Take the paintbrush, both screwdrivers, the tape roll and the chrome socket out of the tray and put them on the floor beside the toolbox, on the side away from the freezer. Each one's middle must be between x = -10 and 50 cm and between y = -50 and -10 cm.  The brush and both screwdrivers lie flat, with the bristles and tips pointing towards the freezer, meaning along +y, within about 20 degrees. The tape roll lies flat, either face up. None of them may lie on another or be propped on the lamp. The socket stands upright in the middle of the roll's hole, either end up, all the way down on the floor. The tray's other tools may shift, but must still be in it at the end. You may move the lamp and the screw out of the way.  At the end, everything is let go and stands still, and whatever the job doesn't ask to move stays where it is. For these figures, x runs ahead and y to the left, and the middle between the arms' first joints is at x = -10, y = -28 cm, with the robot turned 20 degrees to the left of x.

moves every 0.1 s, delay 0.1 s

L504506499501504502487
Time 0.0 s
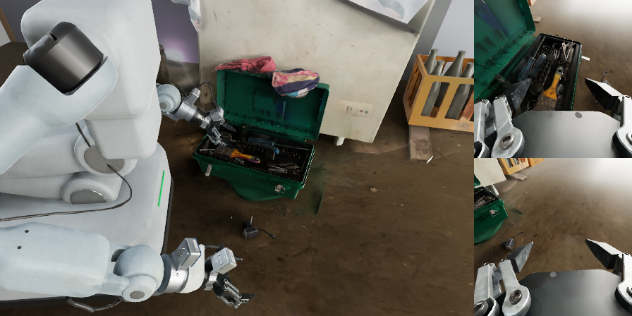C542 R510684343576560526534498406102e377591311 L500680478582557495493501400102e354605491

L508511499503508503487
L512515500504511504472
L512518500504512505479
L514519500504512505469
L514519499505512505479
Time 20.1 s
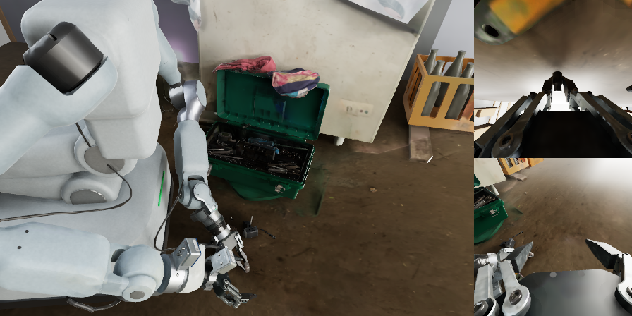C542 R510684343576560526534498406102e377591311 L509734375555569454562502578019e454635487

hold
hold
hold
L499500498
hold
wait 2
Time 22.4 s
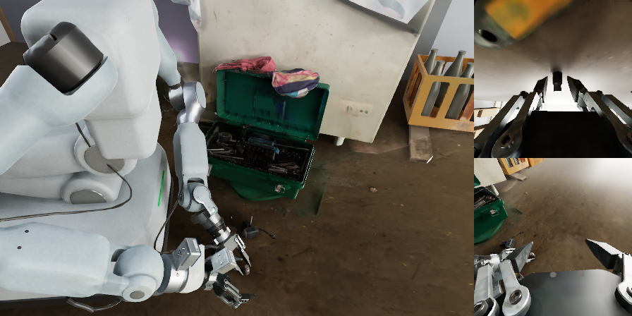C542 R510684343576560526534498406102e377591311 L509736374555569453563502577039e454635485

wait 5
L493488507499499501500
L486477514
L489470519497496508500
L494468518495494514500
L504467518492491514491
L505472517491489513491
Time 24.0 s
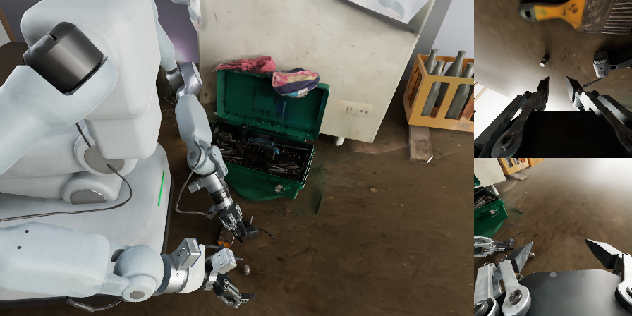C542 R510684343576560526534498406102e377591311 L507717393543576452531537587031e447629510

L503485518490485509500
L502485517489485508500
L503486518489485508500
L502488518490485508500
L504487517490485507500e475498510
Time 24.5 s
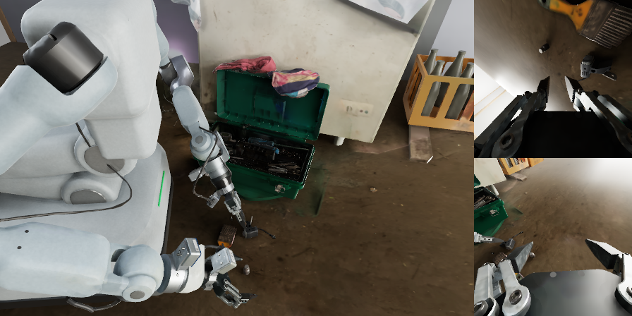C542 R510684343576560526534498406102e377591311 L508711401543574449504555584031e438627517

L503488517490485507500e474498509
L502489518490484507500
L503489517490484507500
L502489517489484507500
L503489517490484506500
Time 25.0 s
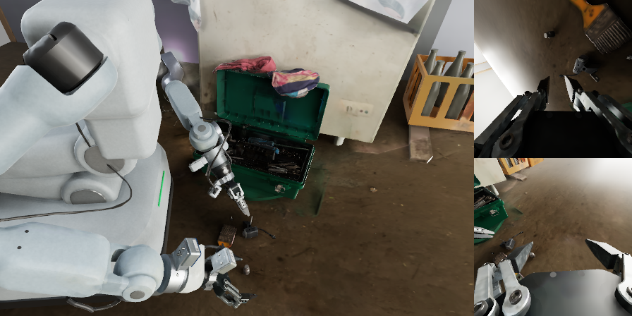C542 R510684343576560526534498406102e377591311 L510705410549571449471568567031e426626522

L502490518490484506500
L502489516490484506500
L503491518491484506500
L503490516490484506500
L503490517490484506500
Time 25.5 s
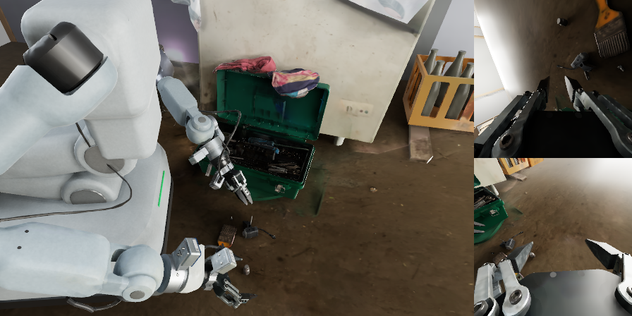C542 R510684343576560526534498406102e377591311 L511701418555567451447574542031e417624524

L502491518490484506500
L503491519490484506500
L502491520490484506500
L503491520490484506500
L502492521490485506500
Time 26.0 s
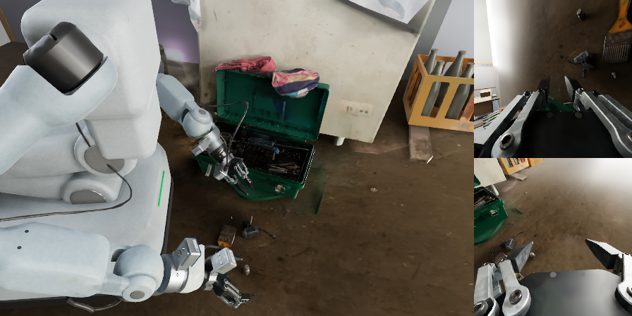C542 R510684343576560526534498406102e377591311 L513697427561565456431572510031e407623524

L503491522490485506500
L503492524490484506500
L504492524490484506500
L503492525490485507500
L504491526490485507500
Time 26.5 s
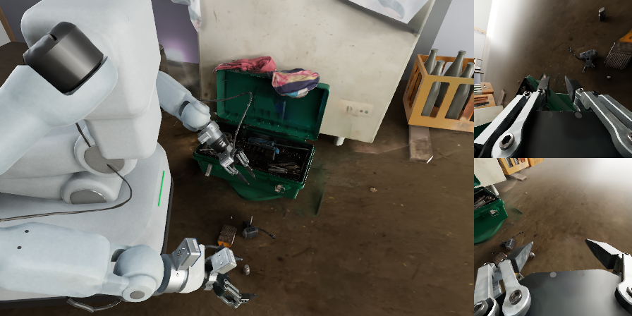C542 R510684343576560526534498406102e377591311 L514693438565565461425562477031e397621522

L505492528490485506500e478497490
L504493528489485506500e477498488
L503494530489485507500
L504494532489485507500
L504494534489485507500
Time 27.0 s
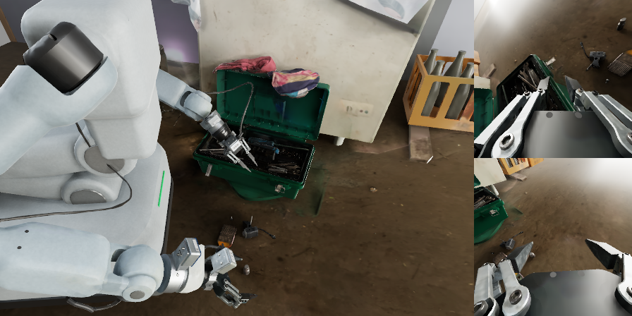C542 R510684343576560526534498406102e377591311 L516691450567566465427546449031e389619519

L503496536489486507500
L503496538489487506500
L503498539489487506500
L502500528494491505500
L502501528494492505500
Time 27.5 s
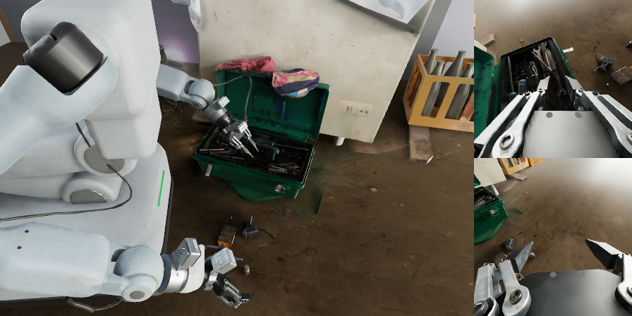C542 R510684343576560526534498406102e377591311 L518688469567567468440524424031e382618516

L502500531491491505500
L502501534493492504500
L501502533493493505500
L501502533492493505500
L503502535493493504500
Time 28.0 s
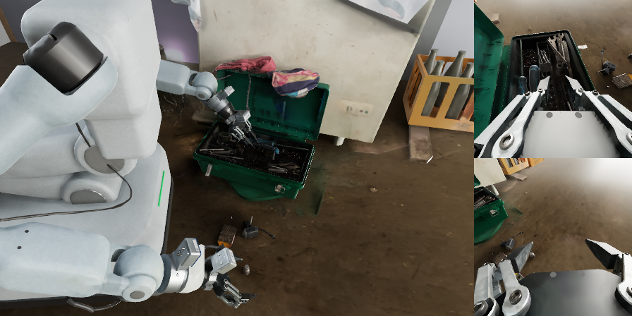C542 R510684343576560526534498406102e377591311 L519688482566568467449507414031e382618515

L502502526495495503500
L502502521497496503500
L501501518497497502500
L501501517497497501500
L501501514498498501500
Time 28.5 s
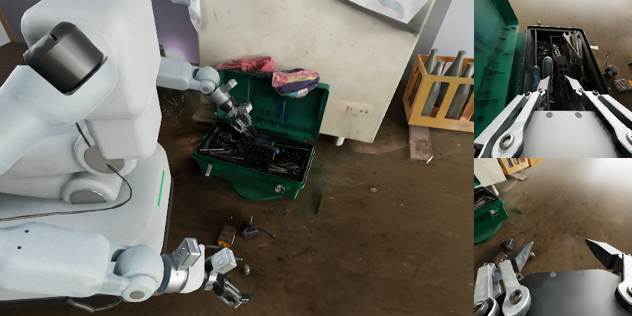C542 R510684343576560526534498406102e377591311 L519689493565568466457497410031e383618516

L501501510498499501500e503496508
L501500510498499501500e503496509
L500501510499499501500
L500501509499499501500
L501500509499499501500
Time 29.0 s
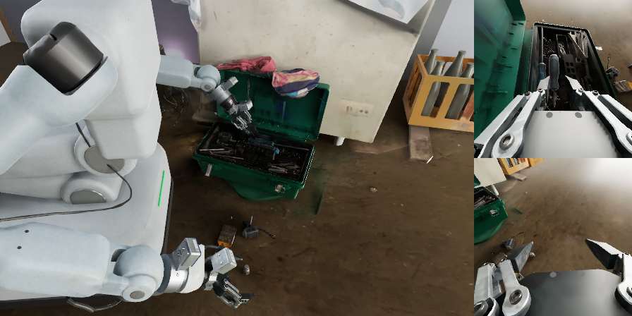C542 R510684343576560526534498406102e377591311 L520689497565567465459493409031e383617518

L500500506
L500500503
hold
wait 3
L503512497501500504500
L507525493503500508500
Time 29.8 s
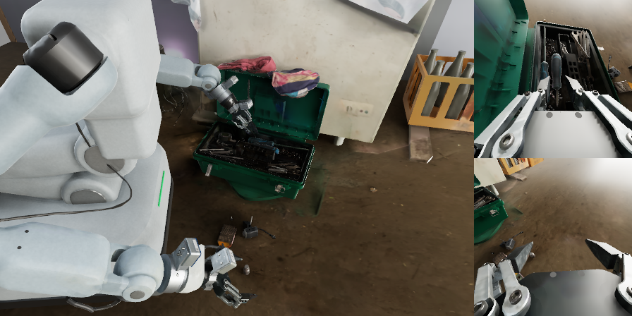C542 R510684343576560526534498406102e377591311 L520690499564568465460491409031e385617519

L507527493503500506500
L505522495502500503500
L500521497
L500517498e504500503
L499511499500500500469e502498504
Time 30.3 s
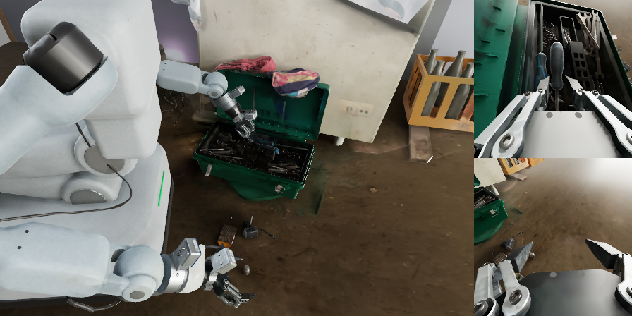C542 R510684343576560526534498406102e377591311 L522701497559574468461491408031e391621519

L499504500500500500469
L500501500500500500475
L500501500500500500475
L500501500500500500475
L499486501500500499490
L499471501499500498490
L499459499498500494490
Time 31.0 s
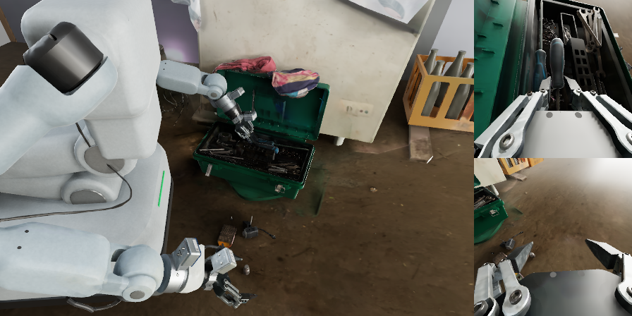C542 R510684343576560526534498406102e377591311 L521700497559574467461491408026e390620520

L498458497497500491490
L497476497498500494490e486489503
L499491498e495494504
L499499499
L499499498
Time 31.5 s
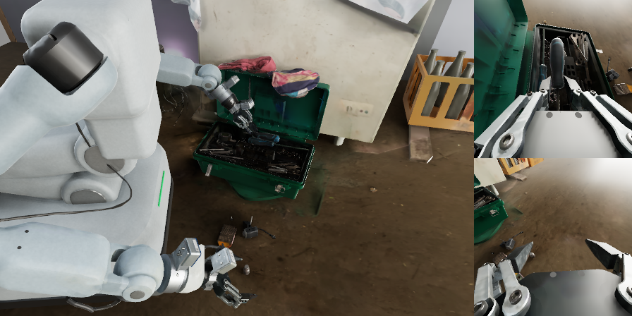C542 R510684343576560526534498406102e377591311 L521688497565568466461491408026e385615521

L500499498
L501498498
L501499498
L500499499
hold
hold
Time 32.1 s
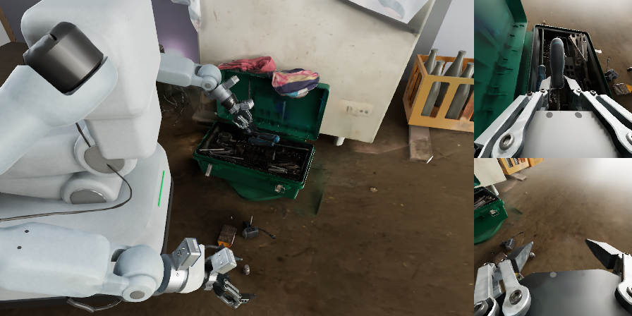C542 R510684343576560526534498406102e377591311 L521688497565567466461491409026e384615521

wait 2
L491499488500505501490
L482498476499510501490
L482498475499510500490
L481501476500509500490
L478501472500511500490
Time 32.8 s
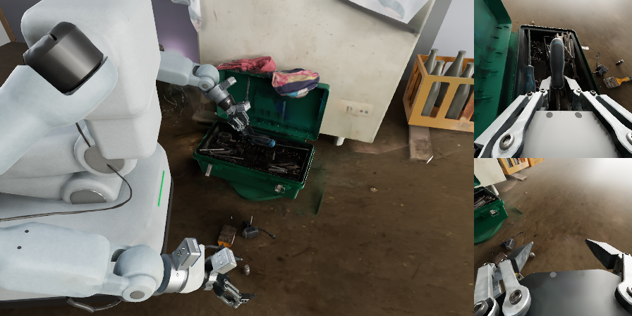C542 R510684343576560526534498406102e377591311 L515687489561567458451491413026e383612524

L475501468500513501490e499486514
L483501479500508501490e501489511
L484503479500508500490
L480505473500511500490
L475506468500513501490
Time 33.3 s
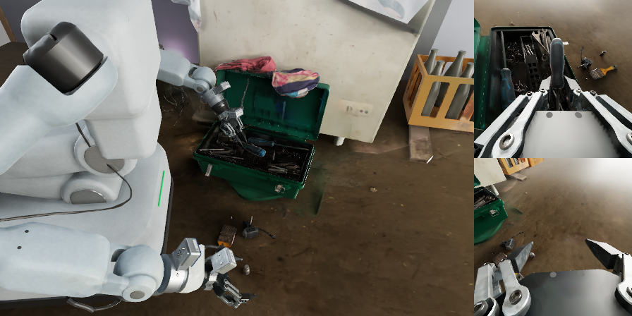C542 R510684343576560526534498406102e377591311 L506688477554567449437492423026e382608528

L483503479500508501490
L484505480501508500490
L480508475502511499490
L476509468501513500490
L485505479500509500490
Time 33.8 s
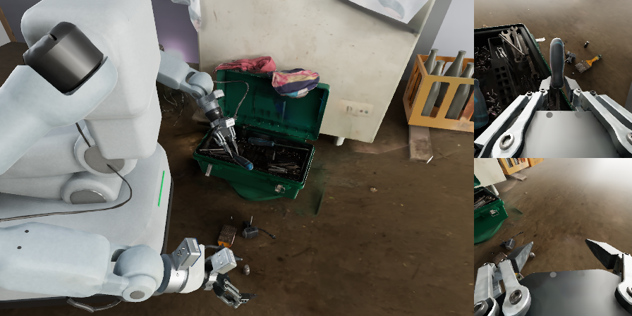C542 R510684343576560526534498406102e377591311 L497691465544568441424493435026e383606530

L486506481501509500490
L483511477502511499490
L478514471501512500490
L485510481501507500490
L486511482501508500490
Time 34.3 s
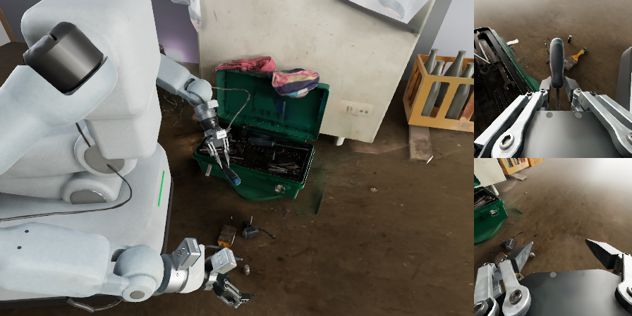C542 R510684343576560526534498406102e377591311 L488695453534569436414495449026e387607531

L483514477502511499490
L479517472502513500490
L486511482501508500490
L488512484501508500490
L484517480502511500490
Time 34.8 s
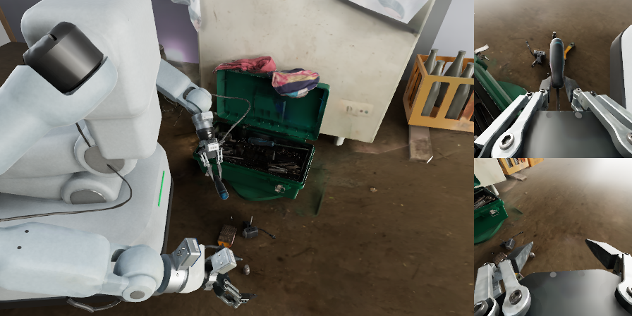C542 R510684343576560526534498406102e377591311 L481701443524571433407498464026e391610530

L481518475501513500490
L481519476501514500490
L480521477502514500490
L483518480501512500490
L483519479501513500490
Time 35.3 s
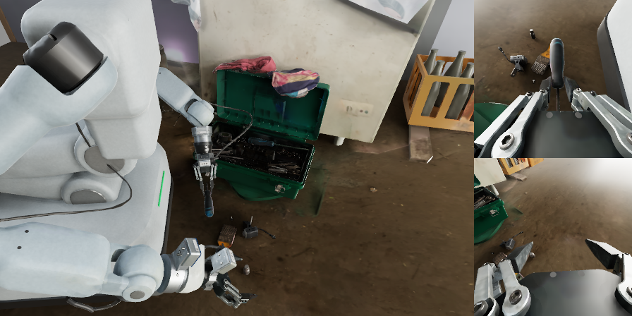C542 R510684343576560526534498406102e377591311 L472710431509572431401500487026e397617527

L483522479502515500490
L485518482501512501490
L486519484501513501490
L484524482501516500490
L488518484501512500490
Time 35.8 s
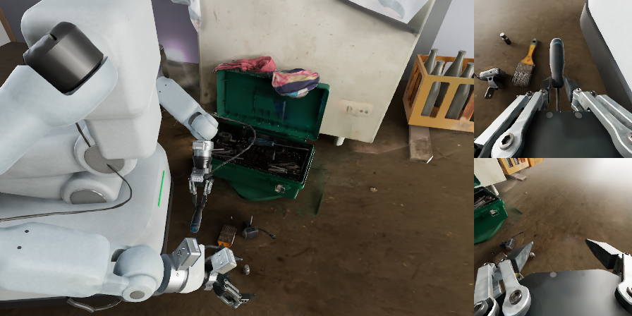C542 R510684343576560526534498406102e377591311 L464719422493573432401500511026e405624522

L490524491501508501490
L490531492501508501490
L492525495501506501490
L496522499
L499524502
